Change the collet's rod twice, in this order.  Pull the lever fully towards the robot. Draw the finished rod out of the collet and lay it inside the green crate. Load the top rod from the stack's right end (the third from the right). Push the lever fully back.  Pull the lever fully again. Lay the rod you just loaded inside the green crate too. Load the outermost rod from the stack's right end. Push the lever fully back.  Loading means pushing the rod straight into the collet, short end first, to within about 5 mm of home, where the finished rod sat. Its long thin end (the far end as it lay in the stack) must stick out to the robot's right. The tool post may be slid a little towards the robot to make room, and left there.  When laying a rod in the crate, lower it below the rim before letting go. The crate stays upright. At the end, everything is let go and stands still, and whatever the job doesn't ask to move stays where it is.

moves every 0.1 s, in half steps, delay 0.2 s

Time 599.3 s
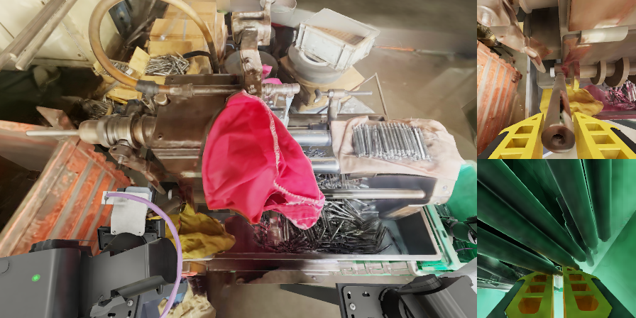C562 R680722300494591541400491504005 L452615279498575566600507496026

R565406527504502486500
R558424525504500486500
R552436522504500486500
R546442519503500488500
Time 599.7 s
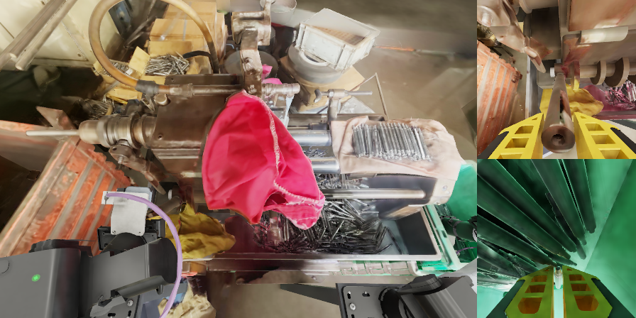C562 R680719300491591540401488504005 L452615279498575566600507496026

R544448519503500488500
R540452517503500488500
R538456516501500488500
R536462516501500490500
R533466514501500490500
R533466514501500490500
R535466514501500490500
R533466514501500490500
R533464514501500490500
R533466514501500490500
R533466514501500490500
R533466514501500490500
R533466514501500490500
R533466514501500490500
R533466514501500490500
R531466513503500490500
R531466513503500490500
R529468513503500492500
R525472513503500492500
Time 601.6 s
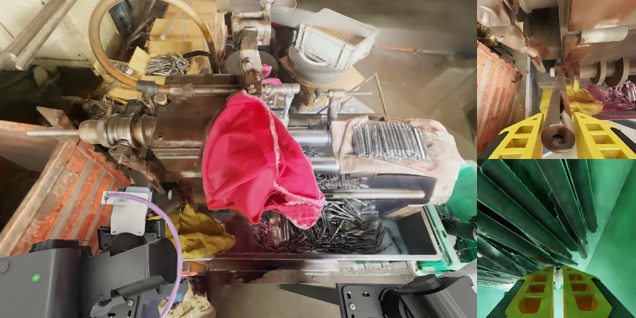C562 R681719300492591540401489505005 L452615279498575566600507496026

R521476510503500494500
R521476510503500494500
R521476510503500494500
R521476512503500494500
R521476512503500494500
R519478510503500494500
R519478510
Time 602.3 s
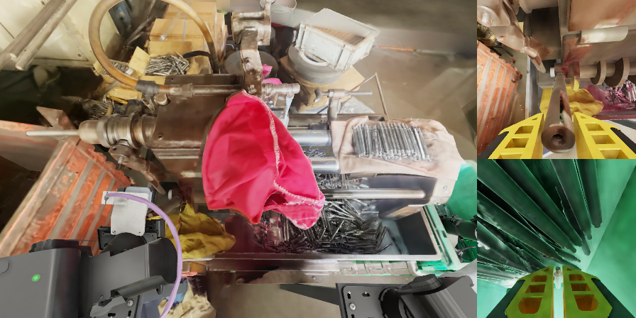C562 R681718301493591540401490505005 L452615279498575566600507496026

R517480510
R517480508
R517480508
R517482508
R517482508
R517482508
R517482508
R517482508
R515482508
R513484508
R513486508
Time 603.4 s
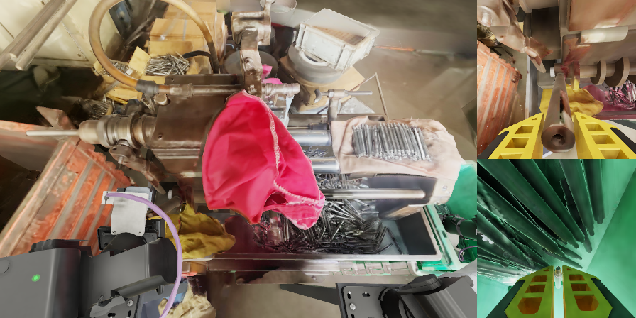C562 R682717301493591540401491504005 L452615279498575566600507496026

R511488505
R509488505
R509490505
R509488505
R509488505
R509488505
R509490505
R509490505
R508490505
R508492505
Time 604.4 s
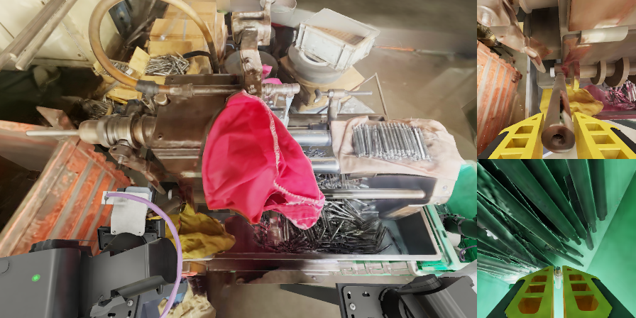C562 R683716301494591540400491504005 L452615279498575566600507496026

R508492505
R506494505
R506494505
R510458503501500494500
R514422502501500490500
R518392500502500486500
R534378506504500478500
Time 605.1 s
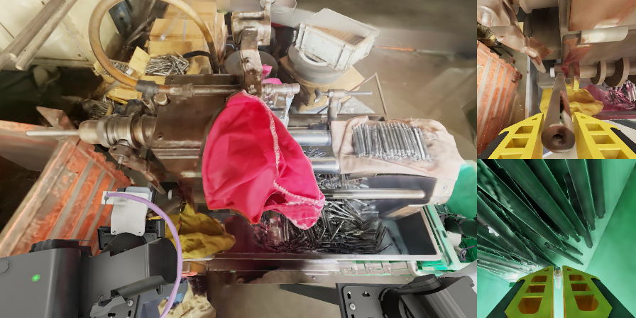C562 R682714301493591540401491504005 L452615279498575566600507496026

R536380504505500476500
R526390499504500480500
R519398494502500482500
R515402492502500484500
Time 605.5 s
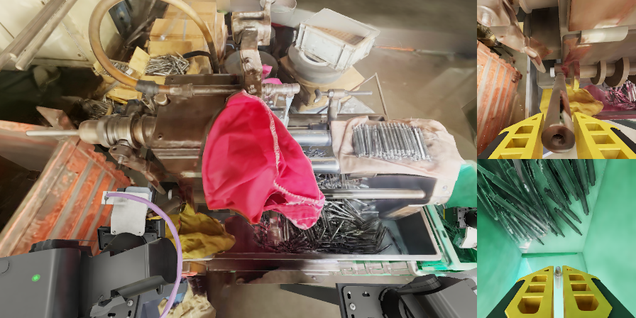C562 R686692302502591542400500505005 L452615279498575566600507496026

R506382464501482474500
R501360440500462462500
R483348418497448453500
R482346407496442445500
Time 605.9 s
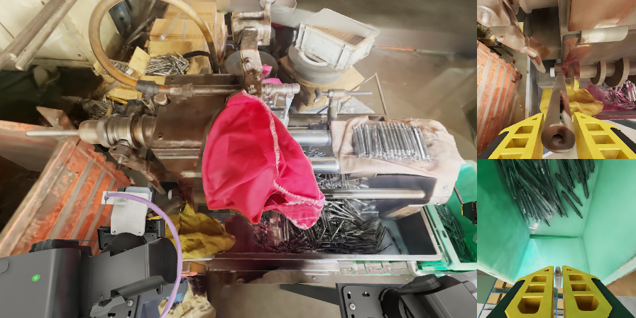C562 R683673299507590542400508498005 L452615279498575566600507496026

R471362418493438451500
R461380437492436459500
R447394450491436469500
R427406452491436477500
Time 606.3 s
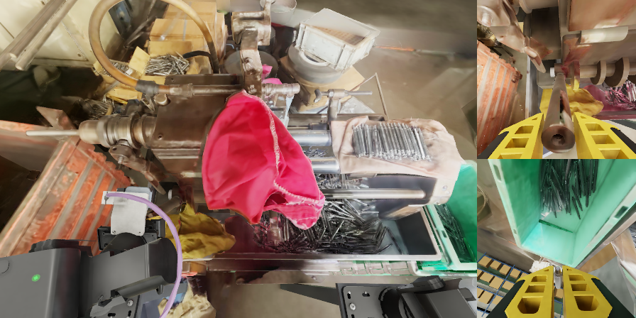C562 R681647285520588543410533473005 L452615279498575566600507496026

R429446466490442485500
R440484481489446489500
R450514496491448491500
R452526499491450493500
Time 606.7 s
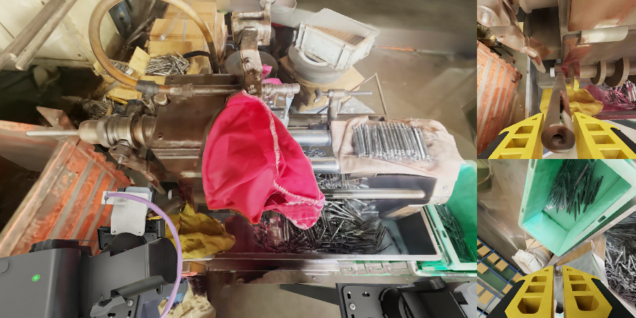C562 R673632279521588542426542448005 L452615279498575566600507496026

R458518499491450491500
R466510502493450487500
R467506504494450485500
R465506504494450485500
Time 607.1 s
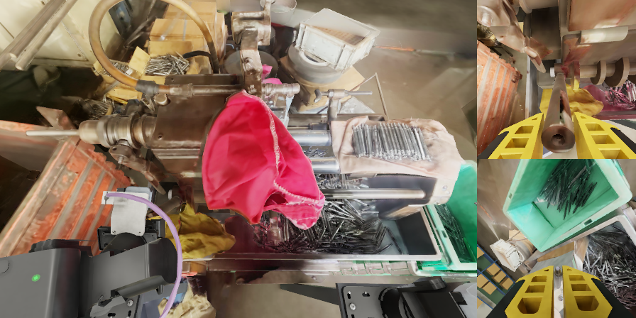C562 R667636278515590540441541430005 L452615279498575566600507496026

R463508504492450485500
R464510502492452485500
R464510502491452487500
R466510500491452487500
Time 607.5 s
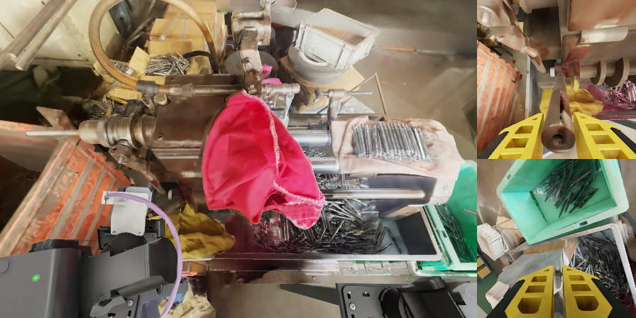C562 R663636279514591540462542417005 L452615279498575566600507496026

R468510498492452485500
R466512496492450485500
R466512494490450485500
R468512496490450485500
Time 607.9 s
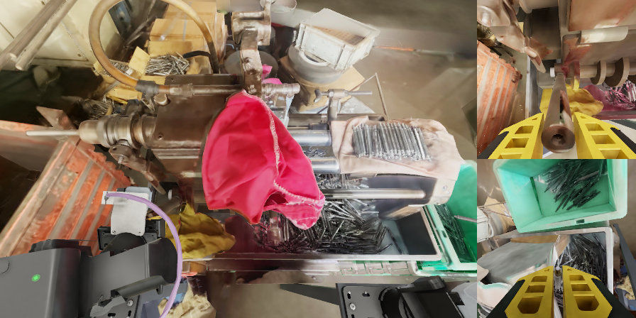C562 R658637278511591539484541410005 L452615279498575566600507496026

R466512494489452487500
R466512494489452487500
R466512494491452487500
R464512494491450487500
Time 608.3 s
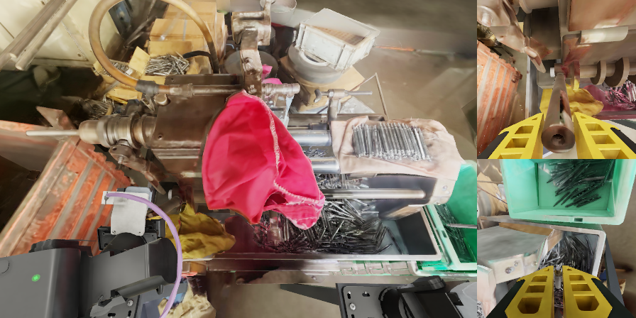C562 R654638278510592538505538407005 L452615279498575566600507496026

R465512492491450487500
R465512492491450487500
R465512492491450487500
R465512492491450489500
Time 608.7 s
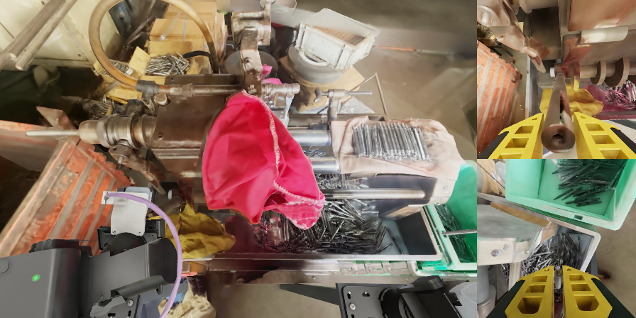C562 R649639277508593536531532411005 L452615279498575566600507496026

R465512492491450489500
R465514492491450489500
R463514492491450489500
R463514492493450491500
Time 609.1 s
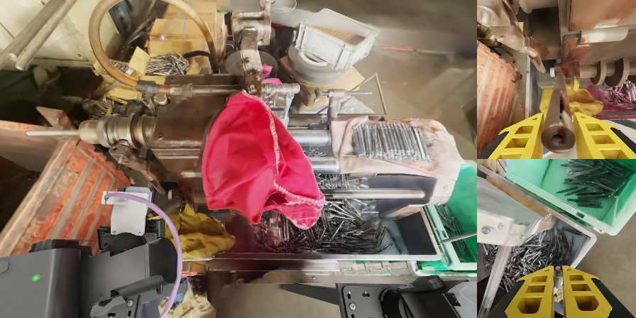C562 R645640276507594535553526419005 L452615279498575566600507496026

R463512490493450491500
R463512490493450491500
R461512490493450491500
R461514490493450491500
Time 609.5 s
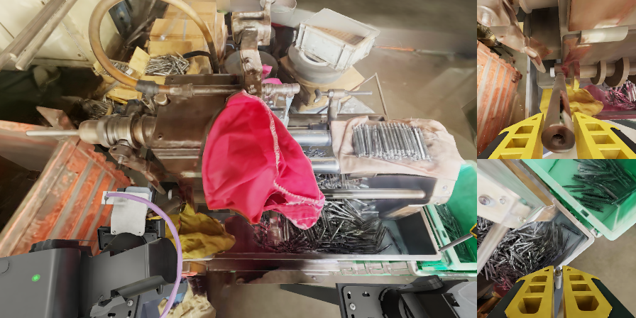C562 R641641275505594533571520433005 L452615279498575566600507496026

R461514490495450491500
R461514490495450493500
R463512490495448493500
R463512490495448491500
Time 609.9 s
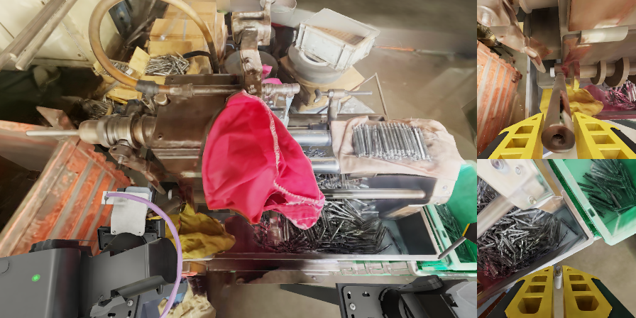C562 R637643274503595532586514450005 L452615279498575566600507496026

R454530511504444498500
R448548534515440506500
R446562552525438511500
R439572564534438516500
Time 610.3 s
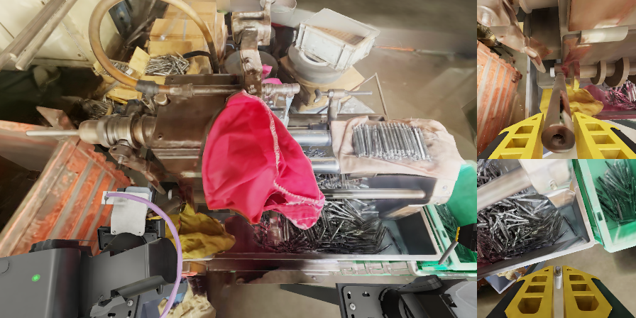C562 R633644273500595531595510470005 L452615279498575566600507496026

R434568565541440515500
R432560567545442513500
R430556565549446513500
R427552562551450514500
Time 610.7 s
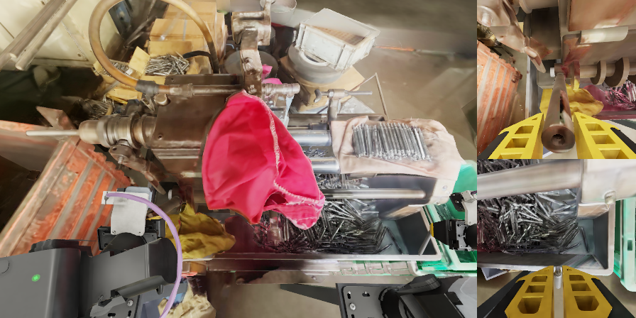C562 R626654280485591538599516501005 L452615279498575566600507496026

R425548558551454514500
R422542554553456514500
R420538549553460514500
R418536545553462514500
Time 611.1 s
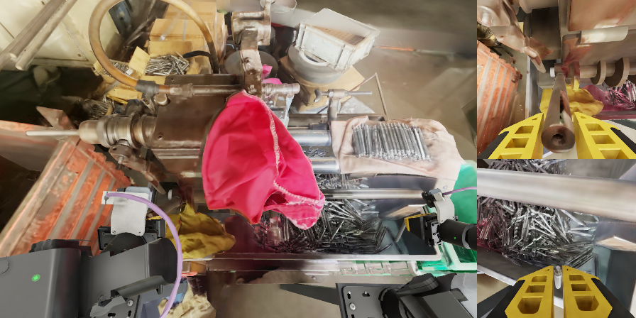C562 R616664288469581550593517532005 L452615279498575566600507496026

R417530541555466514500
R415528537555468514500
R439514527543478513500
R458502517531488511500
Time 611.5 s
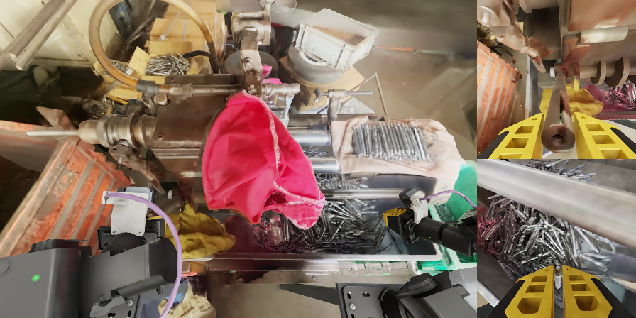C562 R606670294456569557585511552005 L452615279498575566600507496026

R475492511521496510500
R477494506515498512500
R476496501512500515500
R474496501510500515500
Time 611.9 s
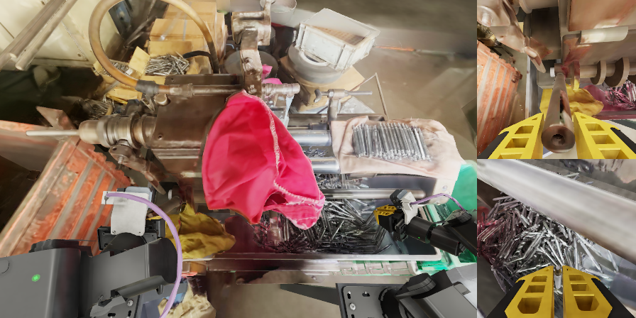C562 R604671296454564561582505557005 L452615279498575566600507496026

R474498499508500517500
R474498499508502517500
R474498499508502517500
R474498499508502517500
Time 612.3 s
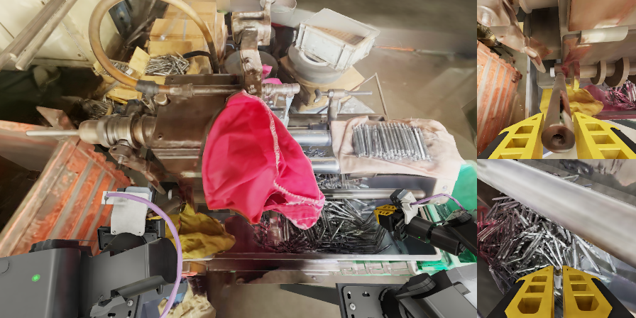C562 R604671296453564561581504558005 L452615279498575566600507496026

R474498497506502517500
R474498497506502517500
R472498497506502517500
R453508503518494518500
R433516509530484519500
R414522511540478521500
R412518514546476519500
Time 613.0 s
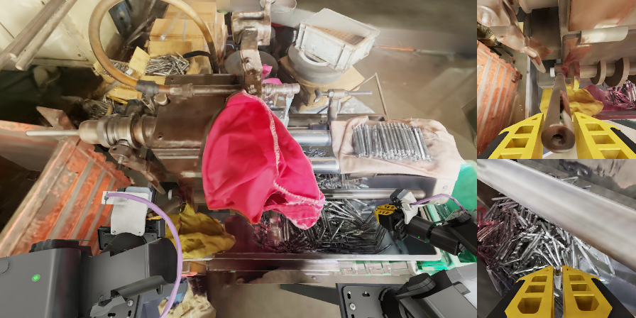C562 R602672296451561562580502560005 L452615279498575566600507496026

R423510520553478516500
R431506523557480512500
R433502521559480513500
R432500517559480513500
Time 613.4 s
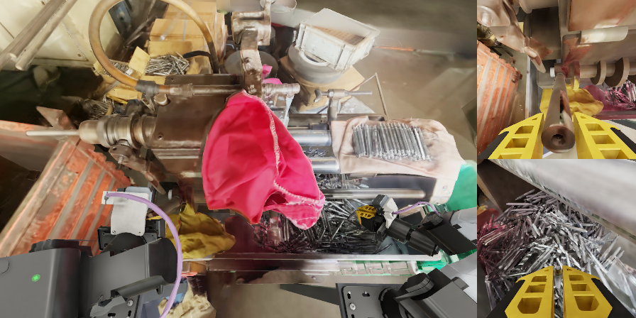C562 R591678298440548564571494571005 L452615279498575566600507496026

R434498515559480511500
R434496511557482510500
R437496507557482510500
R437496503557482510500
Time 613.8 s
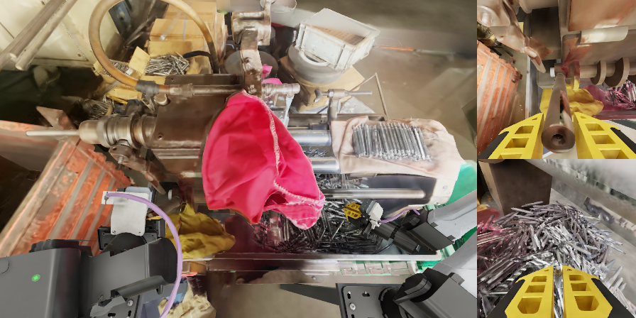C562 R583681302432534565560475576005 L452615279498575566600507496026

R439496503555480510500
R441496502555478508500
R446498500549480508500
R454500497543482509500
